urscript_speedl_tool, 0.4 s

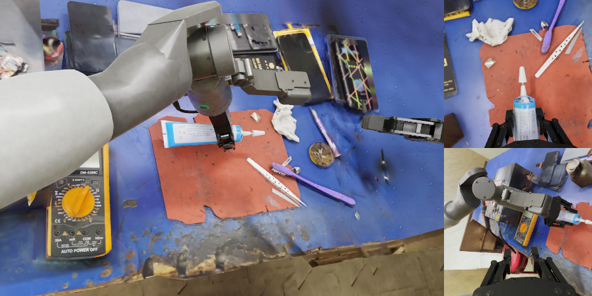R 369 420 266, -89 41 21, 45 78 43, 28. L 259 646 335, 50 86 9, 16 1 -99, 32. Camera 708, 33 85 40, 93 -36 0

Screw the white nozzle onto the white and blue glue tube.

speedl(in_tool([-0.001, 0.002, -0.001, 0.00, 0.00, 0.00]), a=5) # right
rq_move(154) # right
speedl(in_tool([-0.018, -0.001, 0.050, 0.01, -0.01, -0.01]), a=5) # left
rq_move(255) # left
